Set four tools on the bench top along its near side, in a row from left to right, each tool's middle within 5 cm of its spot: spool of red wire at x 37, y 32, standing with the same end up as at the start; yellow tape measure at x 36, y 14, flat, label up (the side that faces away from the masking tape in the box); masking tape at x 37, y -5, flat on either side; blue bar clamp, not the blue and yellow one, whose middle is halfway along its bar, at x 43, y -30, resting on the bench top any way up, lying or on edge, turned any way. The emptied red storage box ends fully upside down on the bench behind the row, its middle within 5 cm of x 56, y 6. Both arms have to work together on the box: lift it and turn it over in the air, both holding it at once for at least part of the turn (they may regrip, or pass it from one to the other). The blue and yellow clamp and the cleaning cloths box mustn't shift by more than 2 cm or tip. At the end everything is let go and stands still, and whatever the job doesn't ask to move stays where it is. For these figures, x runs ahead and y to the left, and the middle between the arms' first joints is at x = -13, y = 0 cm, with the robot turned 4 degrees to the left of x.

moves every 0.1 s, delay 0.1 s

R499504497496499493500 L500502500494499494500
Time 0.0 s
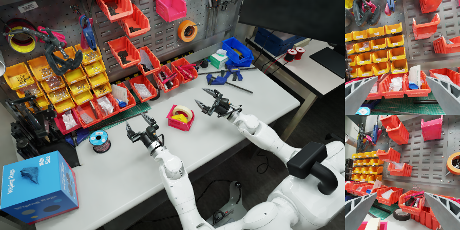C552 R534731468415473546550491586082e660768390 L452727427441481578578513562081e528757299

R498509493492499487500 L499503499489498488500
R500503491493499486500 L500494498489498488500
R500503492493498485500 L499494498489497488500
R500503493492498485500 L499495498488497487500
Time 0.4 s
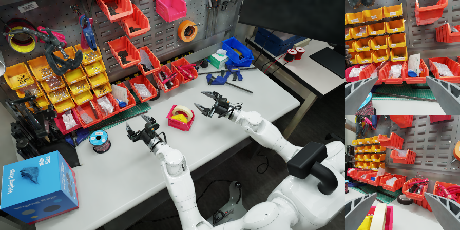C552 R533737465411499546546492588082e660766392 L452730427437508577578510562081e526754303

R499502492492499485500 L500495499489498487500
R498502492493499486500 L499493499489497488500
R497502491493498486500 L498497500488497487500
R497504492492498485500 L499496501489497486500e473462515
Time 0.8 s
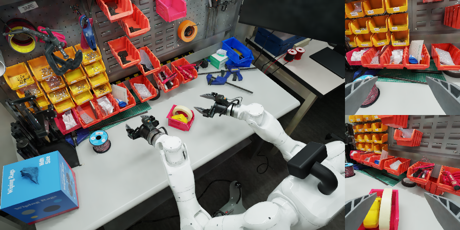C552 R533741461413525543543493590082e657761400 L452732426439535571577507563081e521747311

R497502492492498485500 L498496499489497486500e460442498
R497503492492498486500 L496501493485496487500e461434497
R501508497494499482500e518430559 L495502492484494487500e470434505
R503510498493499480500e509424552 L496502491484493487500e481440513
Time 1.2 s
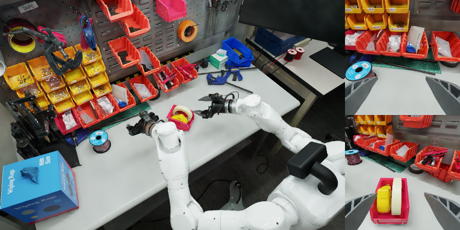C552 R531743456418546534538499592082e656746414 L454734426447559561576500565081e512730316

R504509499493500480500e500423542 L497500491486493488500
R504507502494500480500e492426531 L501502491488492489500
R502505502495499482500 L507506492489491489500
R501501505498500490500 L514511489492488491500e501477512
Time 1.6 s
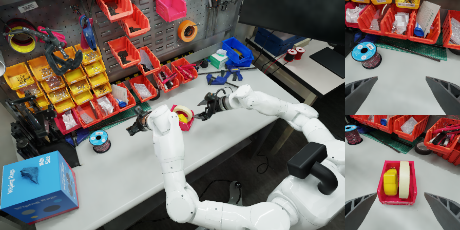C552 R532749453433570524536502593082e655722427 L456736422454578543568500573081e508714322

R501497506501501497500 L517514486494485493500e497475500
R501500501e505481503 L515515482495486497500
Re506478503 L514512485498488501500
R502499504 L513511488499491501500
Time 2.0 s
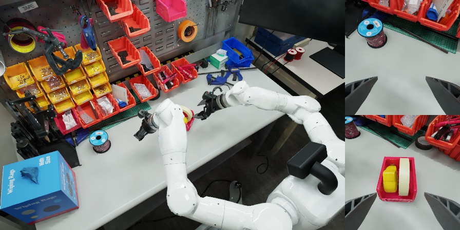C552 R532748453435572525537501593082e654713429 L463742417453583529551499586081e508706323

R501499502 L507506493499496501500
L504504494499496501500
Re506478502 L506505494500494501500e499486496
Re506474502 L507505494499495501500e499486496
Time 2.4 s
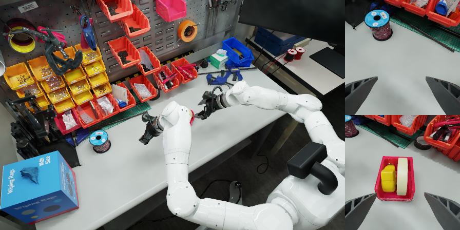C552 R531748453435572524536502593082e655710430 L467745414451583525544499590081e507703320

R503499505 L504503494499497501500
L504503495500497500500
L504504495500496500500
Re504480500 L505505496499496500500e500487498
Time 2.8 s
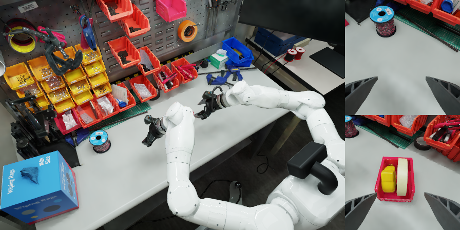C552 R532748454436572525537500593082e656705430 L469746412449583523540499592081e507699319

Re504478500 L504504496499497501500e501484498
R502499503 L501500498
hold
hold
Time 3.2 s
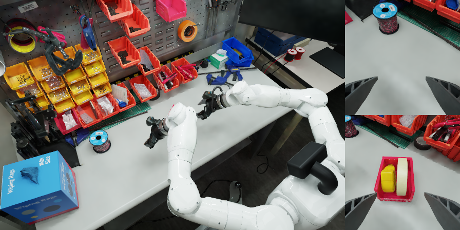C552 R532748454436572525537500593082e656702430 L470747411448583521537501593081e507696319

hold
hold
hold
hold
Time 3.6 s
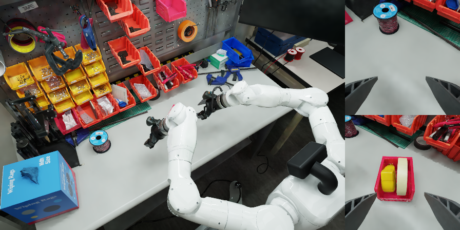C552 R532748454435572525537500593082e656701430 L470747411448583520537501593081e507696319

hold
hold
R495503503500501500485
R490507505500502500485
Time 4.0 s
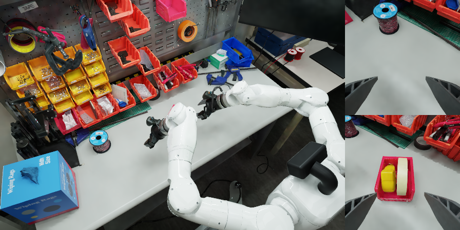C552 R531748454435572526537500593075e655701430 L470747411448583520537500593081e507696319

R488510505501502500478
R488513505500502500485e487496499
R485517506500501500487e484496499
R483518509501501499494
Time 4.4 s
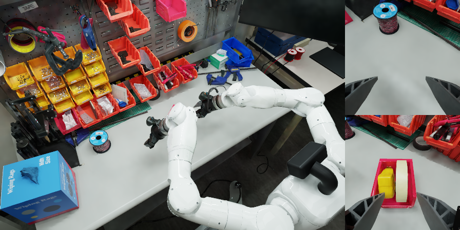C552 R526752457435571528539500592051e651701430 L470747411448583520537500593081e507696319

R485517506
R488516504
R494510502499500500460
R498505500499500500460
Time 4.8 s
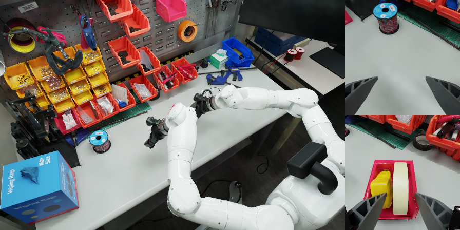C552 R521757459436571528540500592042e646702429 L470747411448583520537500593081e507696319

R500502500500500500466
R500502500500500499476
R500502500500500499476
R500502500500500500476
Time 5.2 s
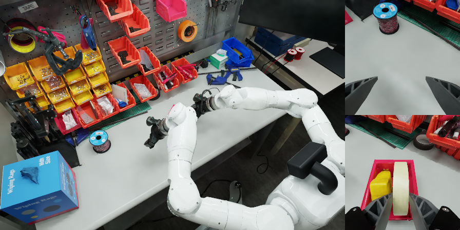C552 R521757459436572528540500592025e645702429 L470747411448583520537500593081e507696319

R501494499
R501487499
R501469500
R500453501e501474498
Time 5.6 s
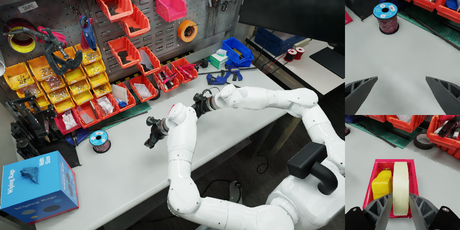C552 R522755458437573527540500592025e645700429 L470747411448583520537500593081e507696319

R499445502e500469497
R501446503
R500467502
R498485501
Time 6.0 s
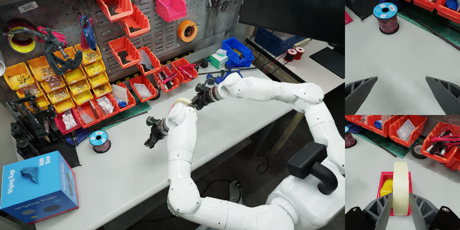C552 R522736458436572528540500592025e646691428 L470747411448583520537500593081e507696319

R499498500
R499498500
R499498500
R499498500
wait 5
R507499498506495500490
R514499496512489500490
R518501494513487500490
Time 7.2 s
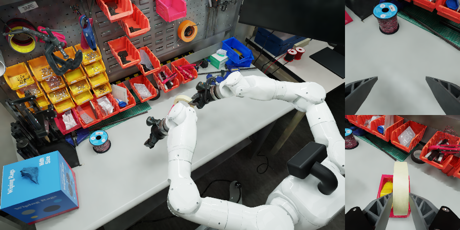C552 R524735458434569529532491594025e650690428 L470747411448583520537500593081e507696319

R518501493512487500490e529490499
R518501493512488500490e528488498
R520500496514488499490
R519502495513487499490
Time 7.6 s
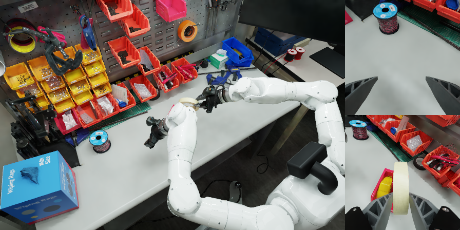C552 R531734455428563529514472595025e661688428 L470747411448583520537500593081e507696319

R519502494512488500490
R519503495512488500490
R518503494513487500490
R519504494513488500490
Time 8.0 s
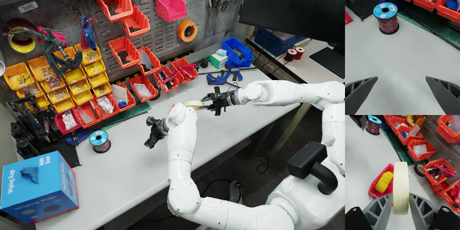C552 R537734454424558527499456590025e671688427 L470747411448583520537500593081e507696319

R519506494512488500490
R519507494512488499490
R519508495512488499490
R518509494512487500490
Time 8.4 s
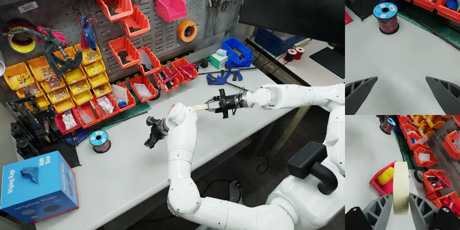C552 R544736451418553523481437575025e682689424 L470747411448583520537500593081e507696319

R519511494512488500490
R519512494512488500490
R519512494512488500490
R519514495512488500490
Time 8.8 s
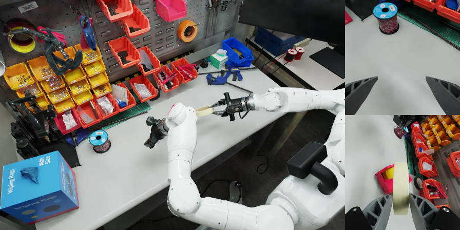C552 R550739449415549518469425559025e690692421 L470747411448583520537500593081e507696319

R518515494512488500490
R519516494512488499490
R519516494511488499490
R519516494511488500490
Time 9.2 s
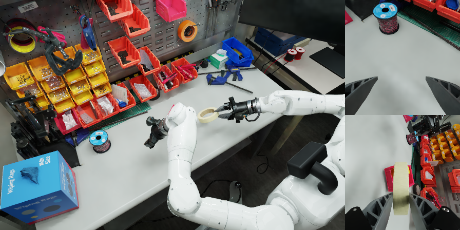C552 R558744446412546510459415533025e697696416 L470747411448583520537500593081e507696319

R519517495512488500490
R519520496512489500490
R518520496512489500490
R515525496508491499490
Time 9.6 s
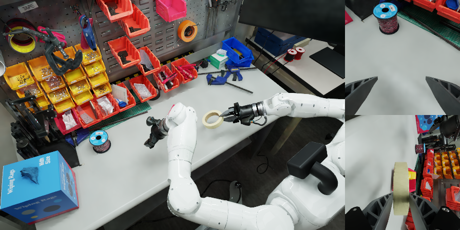C552 R565751444411545503456411507025e702699413 L470747411448583520537500593081e507696319

R511526497505494499490
R507521498502496500490
R504518498
R502517499
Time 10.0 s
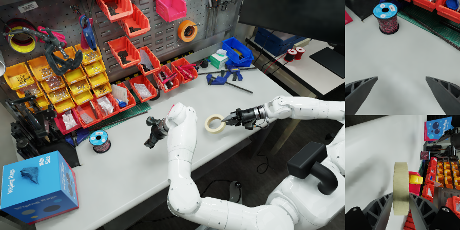C552 R568758444410544499456410499025e703701413 L470747411448583520537500593081e507696319

R501516498
R501513499
R501510499
R501510499
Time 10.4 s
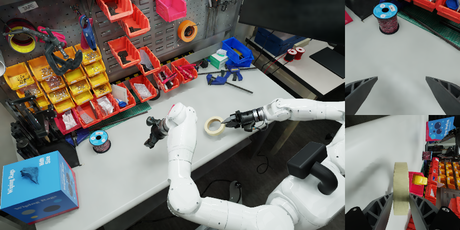C552 R568762443410545499455410499025e702701414 L470747411448583520537500593081e507696319

R501510499
R501510499
R501507499500501499540
R501505499500501499540
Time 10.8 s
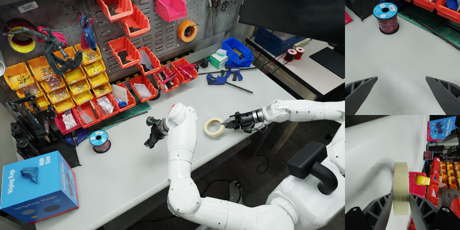C552 R568765444411545500455411499031e701701414 L470747411448583520537500593081e507696319

R501504497499500500540
R501504498499500500529
R501505499499500499515
R501505499500500499506
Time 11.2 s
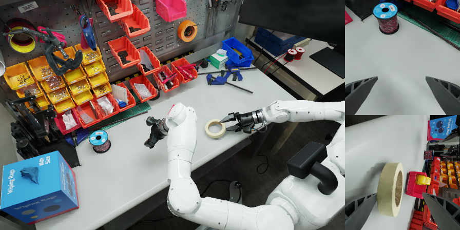C552 R568765444411545500455411499080e701701414 L470747411448583520537500593081e507696319

R501504498e501505499
R501504498
R501502498
R502503499
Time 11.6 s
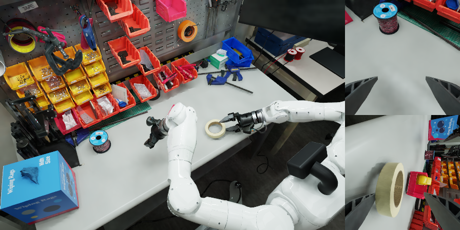C552 R568766443411545500455411499080e701702414 L470747411448583520537500593081e507696319

R501501499
hold
hold
hold
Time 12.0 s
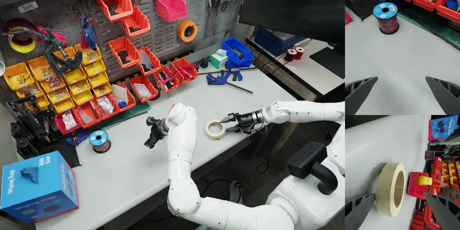C552 R568766443411545500455411499080e702702413 L470747411448583520537500593081e507696319

R512500500
R525500500
R525485502496504500500
R519471502493507500500
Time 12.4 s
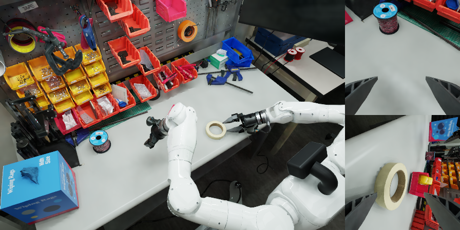C552 R576766443412547500453412503080e706704409 L470747411448583520537500593081e507696319

R503463502492510501500
R493466503489512500500
R485475500488512499500
R482482502489513499500
